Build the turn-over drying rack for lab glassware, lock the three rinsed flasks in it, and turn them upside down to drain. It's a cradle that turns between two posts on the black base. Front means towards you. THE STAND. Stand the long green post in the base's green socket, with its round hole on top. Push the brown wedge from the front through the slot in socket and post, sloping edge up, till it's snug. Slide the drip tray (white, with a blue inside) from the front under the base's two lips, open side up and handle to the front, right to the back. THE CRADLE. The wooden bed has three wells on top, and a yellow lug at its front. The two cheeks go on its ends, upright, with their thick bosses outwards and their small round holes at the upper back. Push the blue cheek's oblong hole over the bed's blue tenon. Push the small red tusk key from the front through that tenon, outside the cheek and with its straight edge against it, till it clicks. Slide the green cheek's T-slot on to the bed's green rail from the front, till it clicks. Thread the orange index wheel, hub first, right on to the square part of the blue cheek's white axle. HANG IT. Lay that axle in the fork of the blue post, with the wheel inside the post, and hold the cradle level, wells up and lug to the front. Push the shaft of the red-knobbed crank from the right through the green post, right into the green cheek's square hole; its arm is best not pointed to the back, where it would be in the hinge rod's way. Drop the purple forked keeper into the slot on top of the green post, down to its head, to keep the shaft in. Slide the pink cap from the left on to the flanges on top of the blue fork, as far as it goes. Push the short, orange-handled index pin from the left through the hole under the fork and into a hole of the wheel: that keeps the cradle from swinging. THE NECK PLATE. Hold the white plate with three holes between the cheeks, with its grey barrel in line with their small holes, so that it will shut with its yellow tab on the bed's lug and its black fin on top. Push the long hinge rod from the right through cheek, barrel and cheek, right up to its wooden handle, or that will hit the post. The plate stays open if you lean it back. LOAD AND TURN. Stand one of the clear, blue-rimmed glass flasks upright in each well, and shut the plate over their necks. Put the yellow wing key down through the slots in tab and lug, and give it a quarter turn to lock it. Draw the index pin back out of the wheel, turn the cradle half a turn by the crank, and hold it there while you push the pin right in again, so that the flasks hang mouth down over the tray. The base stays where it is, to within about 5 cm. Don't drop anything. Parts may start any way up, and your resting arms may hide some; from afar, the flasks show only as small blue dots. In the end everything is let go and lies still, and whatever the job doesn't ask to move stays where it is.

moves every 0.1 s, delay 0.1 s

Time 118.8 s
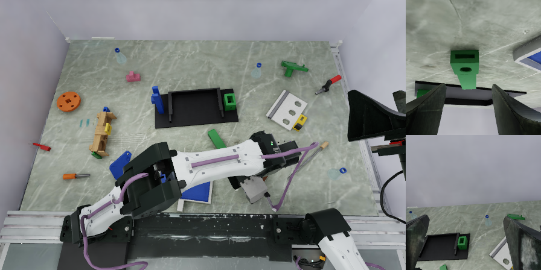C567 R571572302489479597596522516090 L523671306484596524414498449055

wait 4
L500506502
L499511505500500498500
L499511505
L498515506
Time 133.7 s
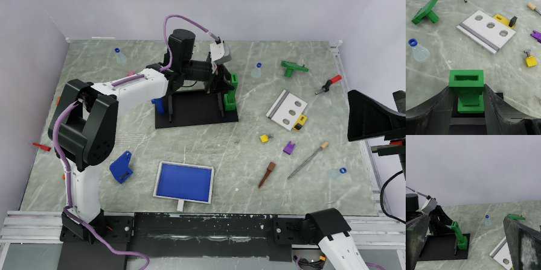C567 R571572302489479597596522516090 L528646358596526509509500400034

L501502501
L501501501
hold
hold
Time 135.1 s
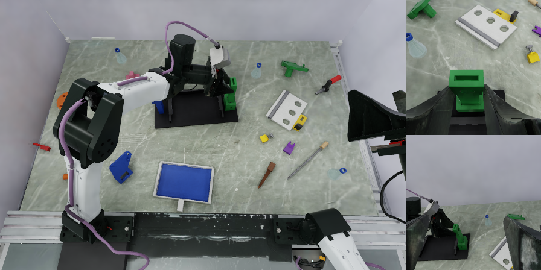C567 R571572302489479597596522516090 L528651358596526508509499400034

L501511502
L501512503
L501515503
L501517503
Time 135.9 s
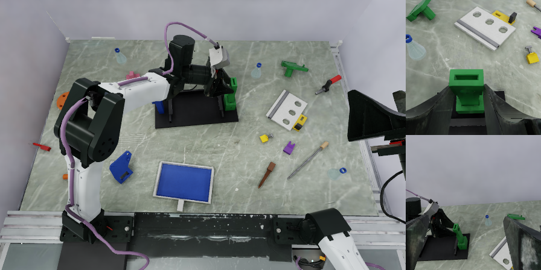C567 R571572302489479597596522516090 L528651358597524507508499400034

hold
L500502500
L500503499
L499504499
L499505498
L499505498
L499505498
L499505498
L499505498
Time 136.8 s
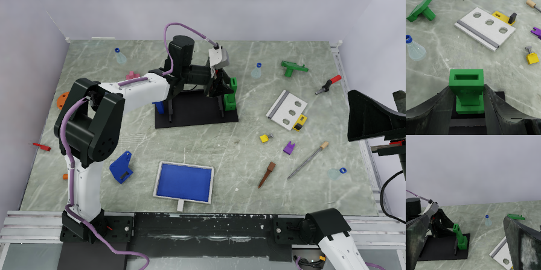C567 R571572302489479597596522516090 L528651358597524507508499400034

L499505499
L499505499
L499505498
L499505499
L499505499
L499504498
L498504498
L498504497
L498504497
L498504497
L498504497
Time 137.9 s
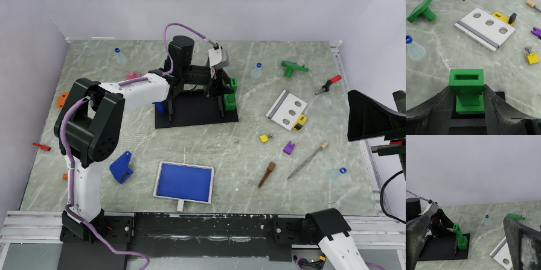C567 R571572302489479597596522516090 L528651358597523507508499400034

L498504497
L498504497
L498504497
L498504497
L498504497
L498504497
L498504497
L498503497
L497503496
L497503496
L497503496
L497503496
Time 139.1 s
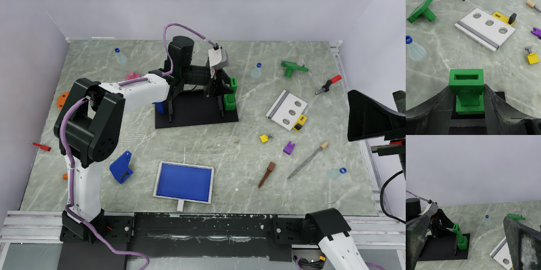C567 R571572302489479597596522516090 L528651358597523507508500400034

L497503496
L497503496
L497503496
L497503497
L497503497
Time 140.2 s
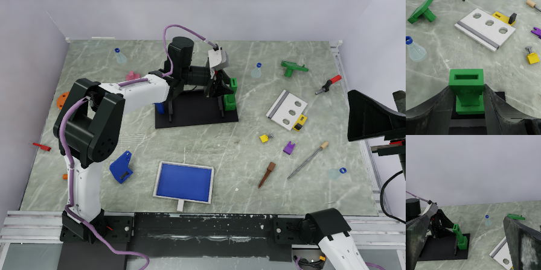C567 R571572302489479597596522516090 L528651358597523508508501400034

L499505497
L499505497
L499505497
L499505497
L499504497
L499505498497500501490
L499504498497500501490
L499504498497500501490
L499504498497500501490
L499504498497500501490
L499504498497500501490
L499504498
L499504498
L499507499
L499509500
L499512501497499500490
L499515502497499500490
L499516502496499500490
L499518502496499500490
L499521502495498500490
L499522502495498500490
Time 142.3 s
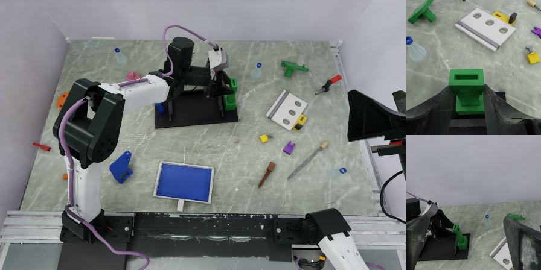C567 R571572302489479597596522516090 L528651358597523508508501400034

L499521503496498500490
L499521502496499500490
L499521503495499500490
L499521502495499501490
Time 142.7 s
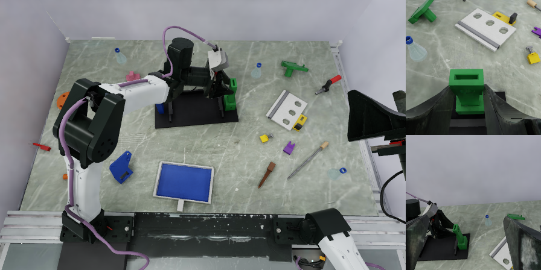C567 R571572302489479597596522516090 L528651358597522508508501400034

L499521503495499501490
L499520502496499501490
L499520502495499501490
L499520502495499501490
L500516503495499501490
L500512503495499500490
L501509503495499501490
L501505503496499501490
L501505503496499501490
L501504504496499500490
L501504503496499500490
L501504503496499500490
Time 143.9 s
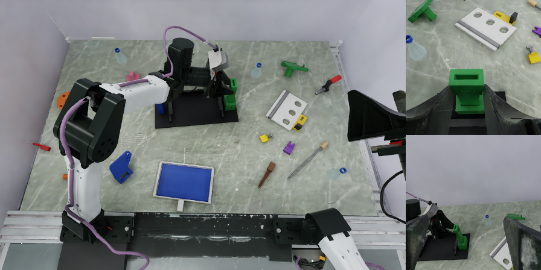C567 R571572302489479597596522516090 L528651358597523508508501400034

L501504503496499500490
L501504503496499500490
L501504504496499500490
L501504503496499500490
L502504504496499500490
L503504504497499500490
L503504504497499500490
L504505504497499500490
L503505504496499500490
L503505504496500499490
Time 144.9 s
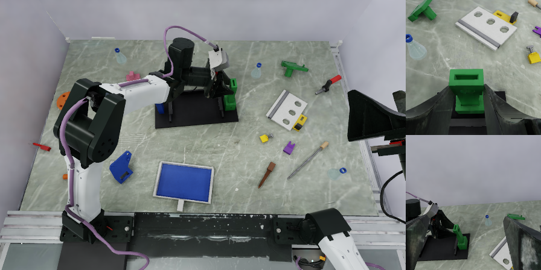C567 R571572302489479597596522516090 L528652358597523509509501400034

L503505504497500499490
L503505504497500499490
L503504504497500499490
L503503504497500499490
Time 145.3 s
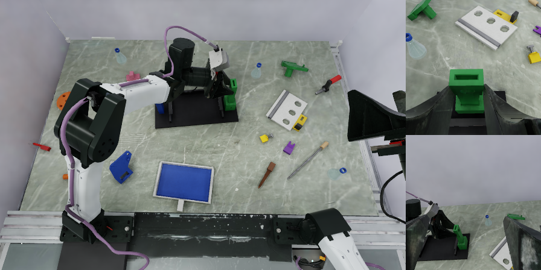C567 R571572302489479597596522516090 L528652358597524509509500400034

L503503504497500499490
L503503504497500499490
L503503504497500499490
L503503504497500499490
L503502503
L503497502
L502496502
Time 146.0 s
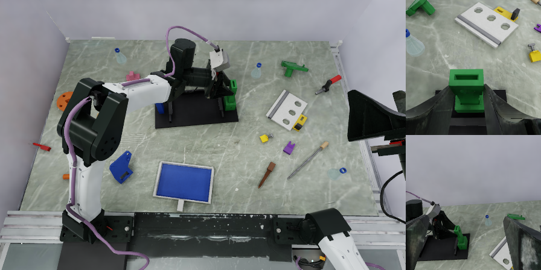C567 R571572302489479597596522516090 L528654358596525508509498400034

L502496501
L502496501
L502496502
L503496501
L502496502
L502496501
L502496502
L502496501
L502496502
L502496501
L502496502
L503496502
L502499501
L501501501500500498490
L500504501
L500506500501499498490
L500506500
L500506500
L500506500
L500506500
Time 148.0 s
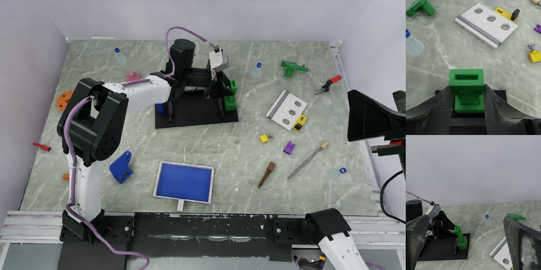C567 R571572302489479597596522516090 L528654358597524509509498400034

L500506500
L500505501
L501504500
L500504500
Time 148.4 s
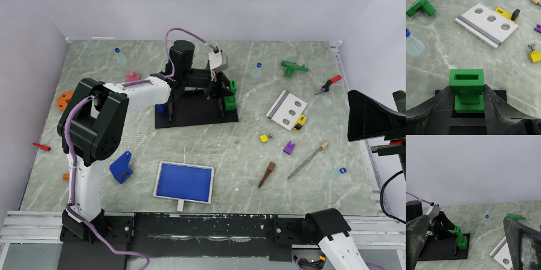C567 R571572302489479597596522516090 L528654358597524509509498400034

L501504500
L501504500
L500504500
L500504500
L500504500
L500504500
L501504500
L501504500
L501504500
L501504500
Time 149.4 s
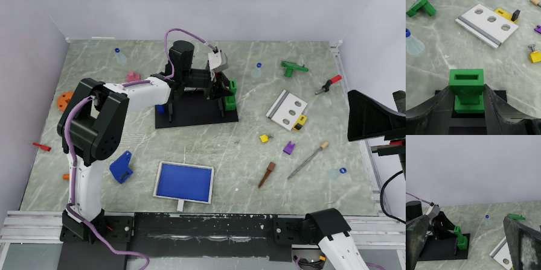C567 R571572302489479597596522516090 L528654358597523509510498400034

L500502500
L500501500
L499501500500500501540
L500501500500500501540
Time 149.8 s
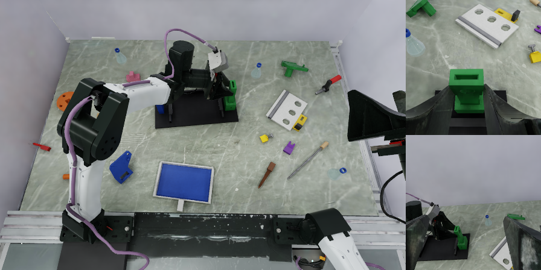C567 R571572302489479597596522516090 L528654358597523509510498401034

L500501500500500501540
L501494502502500500509
L502487503504500499500
L502484504505500498500
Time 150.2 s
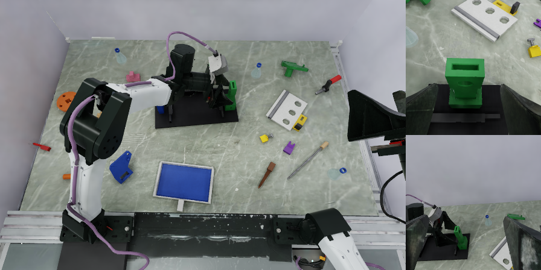C567 R571572302489479597596522516090 L527659357596526508510493401076

L503484504506500498500
L503483504506500498500
L503483504506500498500
L492477503506501498500
L481471501506501498500
L472469499506502498500
L466460500508502496500
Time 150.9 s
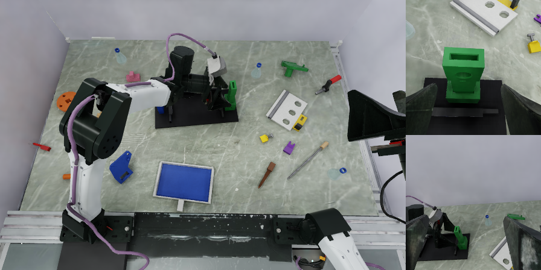C567 R571572302489479597596522516090 L524662356595529508511490401077

L471449497513499495495
L477445491515496495495
L499450467514492497488
L518454454515486498491
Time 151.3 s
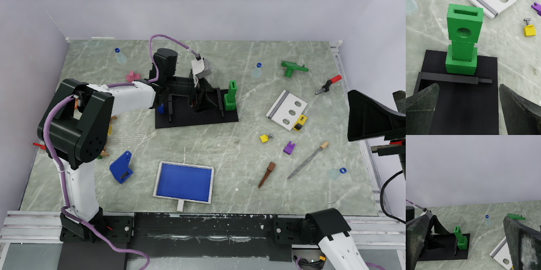C567 R571572302489479597596522516090 L513661353594531512516487402072

L534460444513481499485
L544461444513477499491
L543462454513472498486
L538464463512468498491
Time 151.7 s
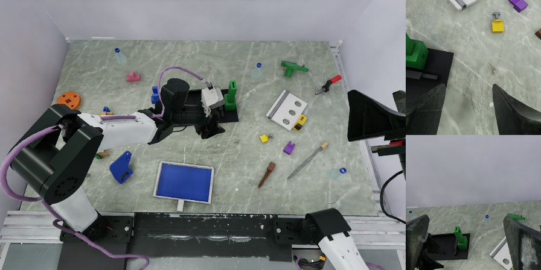C567 R571572302489479597596522516090 L521661328589539522528490404056

L540466468510466498486
L544468470508465498491
L544471469507464497490
L544473468506463497500
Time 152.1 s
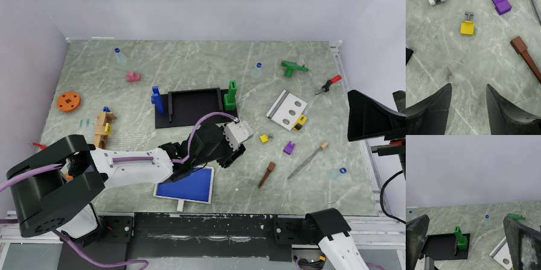C567 R571572302489479597596522516090 L533663308579545542548498412040

L542479471506464497500
L537487472504466498500
L532489481503469496500
L532487488503472493500
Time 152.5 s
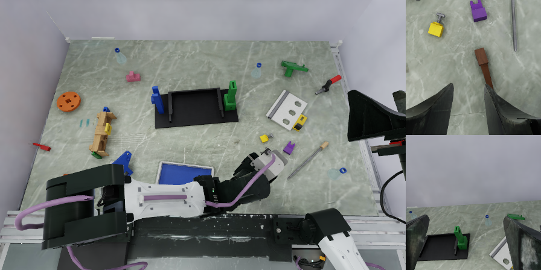C567 R571572302489479597596522516090 L548664293565547561567503426037

L522490505503477493500
L514495518503481494500
L505500519502487496500
L505501515502492497500
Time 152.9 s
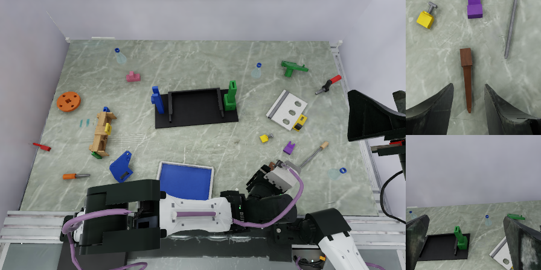C567 R571572302489479597596522516090 L554670290552547571579504439037

L506491512502494496500
L509481510503496494500
L511473510503496492500
L513470510503496492500
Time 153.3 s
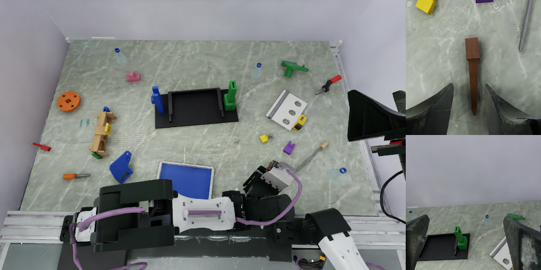C567 R571572302489479597596522516090 L552676291548550572581507441037

L512470510503496492500
L512470510504497492500
L511472510504497492500
L511472510504497492500
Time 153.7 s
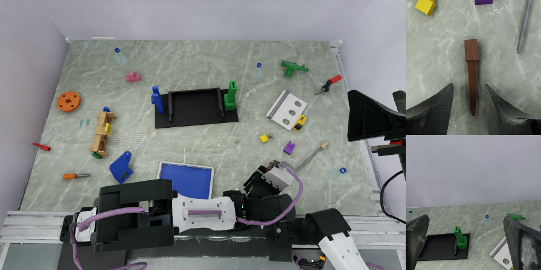C567 R571572302489479597596522516090 L552676291548550572581506442037

L511472510504497492500
L511472510504497492500
L511472510504497492500
L511472510504497492500
L511473509504497492500
L511475507503498493500
L507481503502499495500
L504486501501500497500
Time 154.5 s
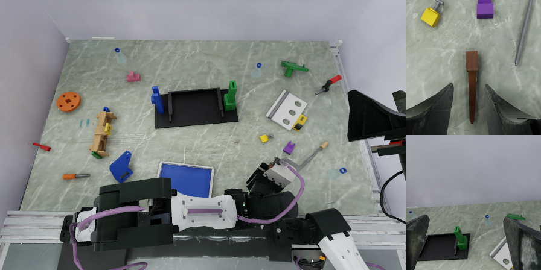C567 R571572302489479597596522516090 L554673293548546574583504444037

L503487501
L504487501
L504487501
L504487501
L504487501
L503487500
L503488500
L502489500
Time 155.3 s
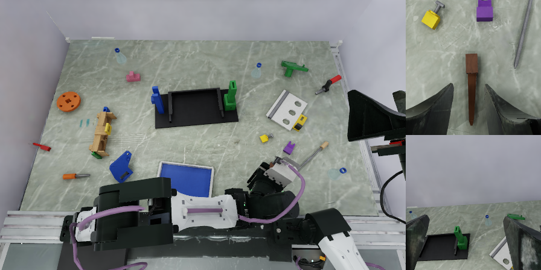C567 R571572302489479597596522516090 L555672293548546575583504444037

L502489500
L502489500
L502489500
L502489500
L502490500
L502493500
L501497500
hold
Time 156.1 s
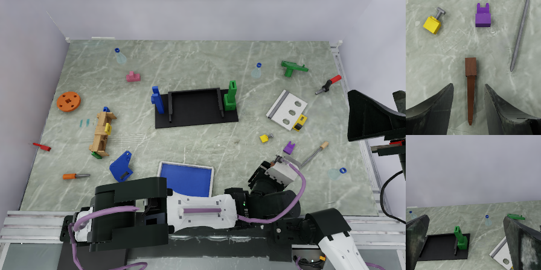C567 R571572302489479597596522516090 L555669293549545575583502444037

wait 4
L503506503500499500500
L505511506499498500500
L507516509498498500500
L505523510498497501500
L502532508497498503500
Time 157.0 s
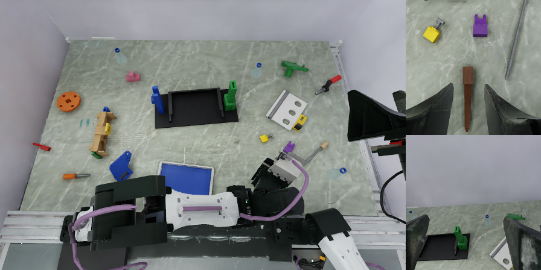C567 R571572302489479597596522516090 L558666295550542575584499445037

L500534503497499504500
L500531501497499503500
L502528501497499502500
L503527501496499502500
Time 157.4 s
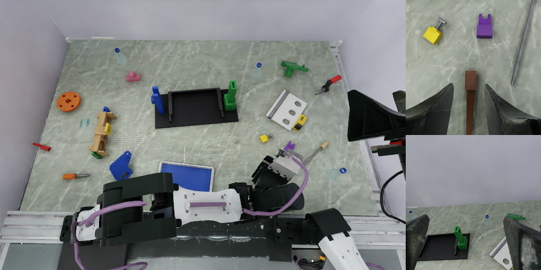C567 R571572302489479597596522516090 L558669297548543576584501446037

L502529502496499502500
L501530502496499502500
L500529500496500503500
L500528498496500503500
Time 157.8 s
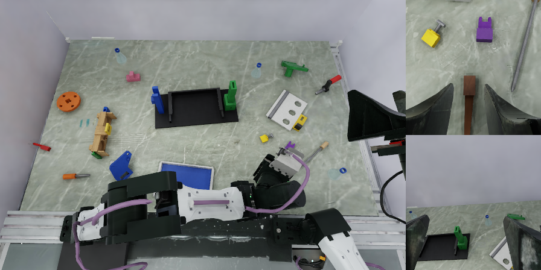C567 R571572302489479597596522516090 L559670299547543577585500448037

L500525497496500503500
L499524496496501502500
L498526496496501503500
L497527496496501504500
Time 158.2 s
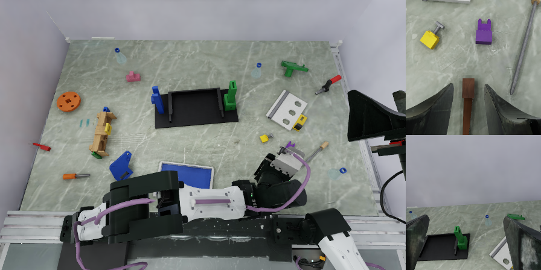C567 R571572302489479597596522516090 L560670299547543577585499448037

L496527496497501504500
L497527496497501504500
L496527496497501504500
L497527495497501504500
L496527495497501504500
L496527495497501504500
L497527496497501504500
L496527496497501504500
L496527495497501504500
L497527495497501504500
L496527495497501504500
L496527495497501504500
L496527495497501504500
L497527495497501504500
L497527495497501504500
L497525496497501503500
L497520496497501502500
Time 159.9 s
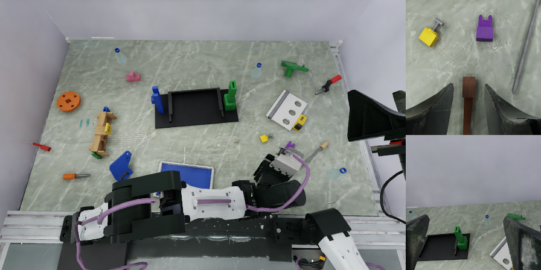C567 R571572302489479597596522516090 L560672299547544577585500448037

L498517496497500502500
L497517496497500502500
L497517496497500502500
L497517496497500502500
L497517496497501502500
